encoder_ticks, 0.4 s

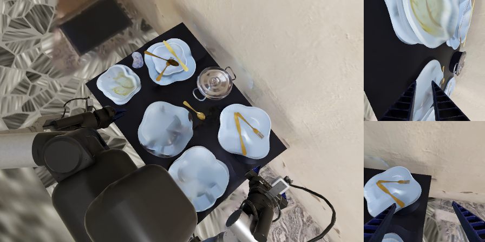R joints -10 -6 -7 -139 -15 88 -92, 433 -217 218, 80 14 -59, 14 -99 -4, 103. L joints 71 50 2 -124 41 -11 -2, 137 390 93, 77 0 -64, 64 2 77, 30. Camera 164 -13 1098, 15 19 -97, 78 -62 0
1939,1975,1965,467,1875,3044,998,103,2851,2619,2072,632,2511,1926,2020,30

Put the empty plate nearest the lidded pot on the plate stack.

1939,1975,1965,467,1875,3044,998,103,2739,2710,1892,764,2395,1738,2024,30
